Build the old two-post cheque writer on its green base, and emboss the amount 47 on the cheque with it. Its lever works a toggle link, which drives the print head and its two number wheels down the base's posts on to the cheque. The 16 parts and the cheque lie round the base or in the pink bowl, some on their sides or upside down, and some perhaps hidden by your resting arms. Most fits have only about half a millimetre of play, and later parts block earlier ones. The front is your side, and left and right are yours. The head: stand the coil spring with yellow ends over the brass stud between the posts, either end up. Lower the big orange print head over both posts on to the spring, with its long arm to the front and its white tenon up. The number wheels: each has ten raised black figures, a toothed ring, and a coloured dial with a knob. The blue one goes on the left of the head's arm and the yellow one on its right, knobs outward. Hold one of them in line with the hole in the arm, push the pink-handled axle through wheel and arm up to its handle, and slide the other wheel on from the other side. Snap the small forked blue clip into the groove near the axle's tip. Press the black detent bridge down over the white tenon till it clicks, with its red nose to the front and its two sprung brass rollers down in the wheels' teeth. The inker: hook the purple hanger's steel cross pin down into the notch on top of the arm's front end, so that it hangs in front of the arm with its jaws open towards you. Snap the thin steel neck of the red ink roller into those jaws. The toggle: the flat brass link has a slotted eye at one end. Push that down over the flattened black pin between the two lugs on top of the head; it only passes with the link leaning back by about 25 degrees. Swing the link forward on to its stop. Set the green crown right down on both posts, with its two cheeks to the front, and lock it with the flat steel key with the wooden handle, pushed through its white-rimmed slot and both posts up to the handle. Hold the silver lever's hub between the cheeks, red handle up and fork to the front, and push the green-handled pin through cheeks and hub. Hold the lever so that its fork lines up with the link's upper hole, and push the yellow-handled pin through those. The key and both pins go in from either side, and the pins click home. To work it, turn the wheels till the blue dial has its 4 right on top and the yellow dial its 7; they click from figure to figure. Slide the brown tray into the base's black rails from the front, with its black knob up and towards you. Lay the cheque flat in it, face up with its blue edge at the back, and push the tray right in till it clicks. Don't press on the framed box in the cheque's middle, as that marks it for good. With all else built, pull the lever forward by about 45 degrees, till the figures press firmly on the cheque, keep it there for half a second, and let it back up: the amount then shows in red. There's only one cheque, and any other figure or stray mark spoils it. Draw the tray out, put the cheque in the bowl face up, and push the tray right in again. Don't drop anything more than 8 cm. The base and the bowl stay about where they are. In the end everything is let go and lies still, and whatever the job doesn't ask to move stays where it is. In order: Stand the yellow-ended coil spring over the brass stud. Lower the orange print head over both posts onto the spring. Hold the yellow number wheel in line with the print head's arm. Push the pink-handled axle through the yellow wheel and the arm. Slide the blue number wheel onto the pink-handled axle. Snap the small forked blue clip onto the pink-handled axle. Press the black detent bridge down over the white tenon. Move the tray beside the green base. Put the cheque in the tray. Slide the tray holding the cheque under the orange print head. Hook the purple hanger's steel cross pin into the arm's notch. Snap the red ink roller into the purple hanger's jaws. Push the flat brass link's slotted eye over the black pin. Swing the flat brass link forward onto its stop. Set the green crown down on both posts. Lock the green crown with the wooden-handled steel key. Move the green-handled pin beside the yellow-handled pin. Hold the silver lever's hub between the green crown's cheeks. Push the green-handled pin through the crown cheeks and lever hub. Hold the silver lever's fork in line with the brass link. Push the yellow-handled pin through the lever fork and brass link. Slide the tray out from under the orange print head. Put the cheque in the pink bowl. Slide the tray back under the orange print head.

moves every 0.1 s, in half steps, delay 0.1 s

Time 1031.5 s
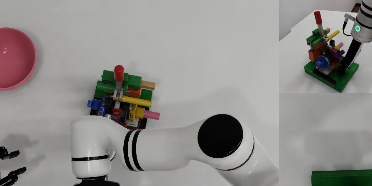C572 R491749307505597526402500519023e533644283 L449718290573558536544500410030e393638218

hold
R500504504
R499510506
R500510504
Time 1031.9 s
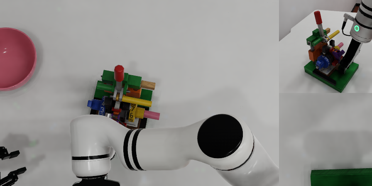C572 R491749308505596526402500519023e533644283 L449718290573558536544500410030e393638218

R500506500498500500495
R500502500500500500495
R498500498500500500495
R498500500500500500495
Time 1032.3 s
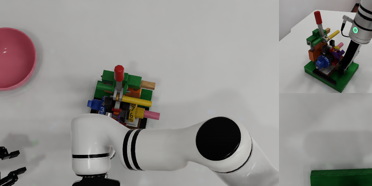C572 R491750308505597526402500519019e533644283 L449718290573558536544500410030e393638218

R500500502500500500495
R500500500500500500495
R498500500500500500495
R500500500500500500495
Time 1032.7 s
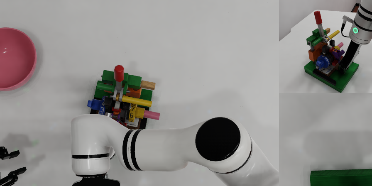C572 R491750308505597526402500519014e533645283 L449718290573558536544500410030e393638218

R500500500500500500495
R500500500500500500495
R500500500500500500508
hold
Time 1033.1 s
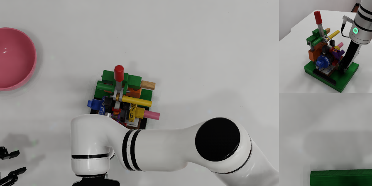C572 R491750308505597526402500519014e533645283 L449718290573558536544500410030e393638218

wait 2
R498500496
R499498492496500500500
R497498488
R497500486494502501500
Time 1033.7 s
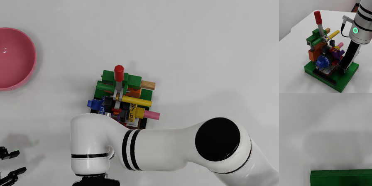C572 R491750308505597525402501518014e533644283 L449718290573558536544500410030e393638218

R498500484492500501500
R498500484492500501500
R496500480492502503500e497486506
R496502480492502503500e495484506
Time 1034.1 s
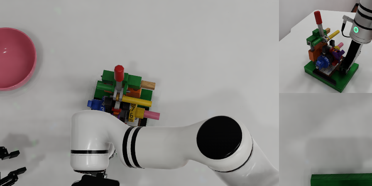C572 R491750306505598521402501518014e533644283 L449718290573558536544500410030e393638218

R496500482494502501500
R496500482494500501500
R496500484492500501500
R497500486492500501500
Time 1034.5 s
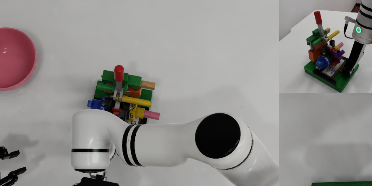C572 R490750302504599517402500518014e533642284 L449718290573558536544500410030e393638218

R499500488494502501500
R497500486494502501500
R497500486
R497500488494500501500e496488504
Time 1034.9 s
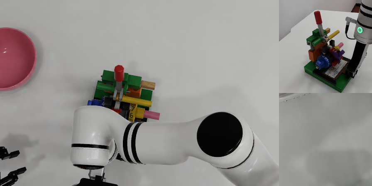C572 R489750299503599513402500518014e533642284 L449718290573558536544500410030e393638218

R497500486492500501500e496488504
R497498488494502501500
R497500488494500501500
R497500486494500501500
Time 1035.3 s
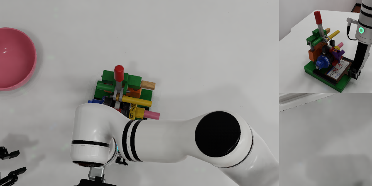C572 R489750297502600508402501518014e533641284 L449718290573558536544500410030e393638218

R497500488494502501500
R497500486494502501500
R497500486494502501500
R497500486494500501500
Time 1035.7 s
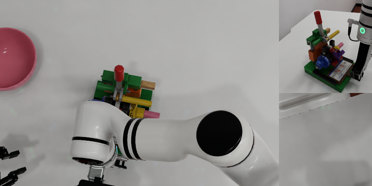C572 R488750294501600504402500518014e533641284 L449718290573558536544500410030e393638218

R497500486494500501500e496490502
R497500488494502501500e496490502
R497498488494502501500
R499498494
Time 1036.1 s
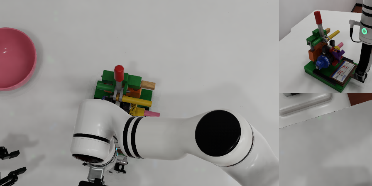C572 R488750291500600500402500519014e533640285 L449718290573558536544500410030e393638218

hold
hold
hold
R500500498
R499500494
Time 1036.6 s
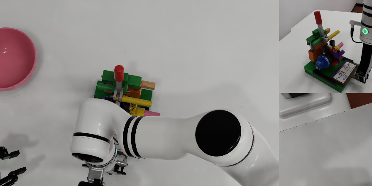C572 R488750290500600499402500519014e533640285 L449718290573558536544500410030e393638218

R497500492
R499500492
R499500494
R499500494
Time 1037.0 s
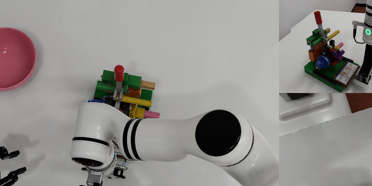C572 R488750288500600498402500519014e533640285 L449718290573558536544500410030e393638218

hold
hold
hold
hold
